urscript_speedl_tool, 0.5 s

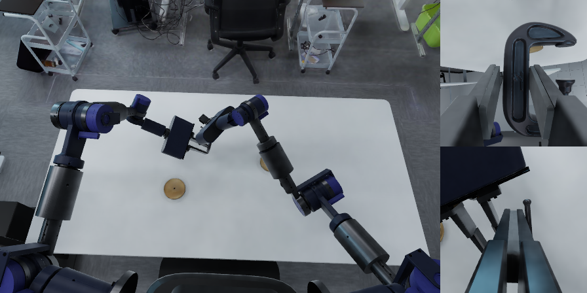R -52 1031 570, -39 86 32, 63 0 78, 0. L -47 1124 534, 86 48 -17, 25 -11 96, 23. Camera 1236, 1 90 44, 100 -1 0

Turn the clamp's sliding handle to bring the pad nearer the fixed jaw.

speedl(in_tool([-0.006, 0.052, -0.003, 0.00, 0.00, 0.00]), a=5) # right
rq_move(255) # right
speedl(in_tool([-0.001, 0.001, 0.000, 0.00, 0.00, 0.00]), a=5) # left
rq_move(255) # left
